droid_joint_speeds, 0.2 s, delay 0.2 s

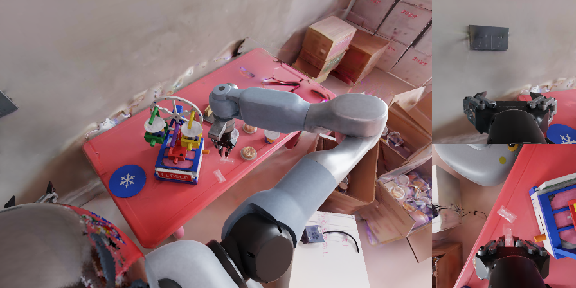R joints -102 -10 61 108 4 6 -76, 337 -408 80, -7 2 -100, 87 49 -5, 18. L joints 58 -45 -17 -132 -58 33 -35, 532 191 220, 94 -17 -28, -17 -98 4, 104. Camera -22 -100 883, 44 -33 -83, -59 -81 0

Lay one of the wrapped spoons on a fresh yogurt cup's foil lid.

[0.02, -0.05, -0.05, -0.10, 0.05, -0.09, 0.04, 1.00, 0.00, 0.00, 0.00, 0.00, 0.00, 0.00, 0.00, 0.00]
